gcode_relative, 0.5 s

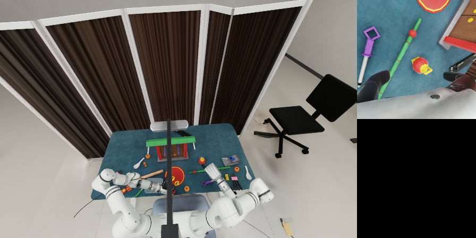R 331 -231 202, 48 22 -85, 68 52 52, 80, tips -1 83 130, -8 150 138, -14 82 80, -29 82 69, -48 84 66. L 293 36 166, 86 -47 -20, -48 -59 -65, 65, tips -2 85 124, 12 141 140, 14 82 76, 29 81 63, 47 85 58. Camera -106 -20 1255, 69 -2 -73, -7 -100 -4

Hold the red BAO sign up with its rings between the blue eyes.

T1 G91 G1 X0.0 Y0.0 Z0.0 A0.0 B0.0 C0.0 S85.8
T2 G91 G1 X1.4 Y-21.0 Z-6.9 A10.9 B-10.0 C-14.9 S20.3
